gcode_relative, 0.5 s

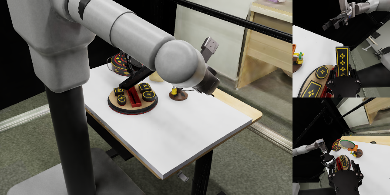R 382 -176 221, 41 83 -36, 53 -55 -65, 62. L 299 -29 153, -34 -87 -35, -83 10 55, 48. Camera -359 -932 783, 51 66 -55, 79 -61 0

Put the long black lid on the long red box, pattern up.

T1 G91 G1 X-0.1 Y0.0 Z-0.1 A0.1 B0.0 C-0.1 S62.9
T2 G91 G1 X0.1 Y15.7 Z-18.4 A13.6 B-14.0 C-9.7 S3.4
